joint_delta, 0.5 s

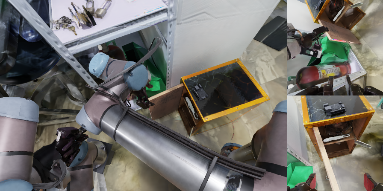R joints -18 -97 -93 -103 74 -31, 328 33 443, 13 -45 -88, -96 -30 1, 88. L joints -154 -53 -111 -258 -126 40, 81 203 587, 70 -8 -71, -71 3 -71, 26. Camera 66 -81 1061, 37 22 -90, 26 -96 -13

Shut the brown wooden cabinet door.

R501491458550500502500 L500500500500500500499
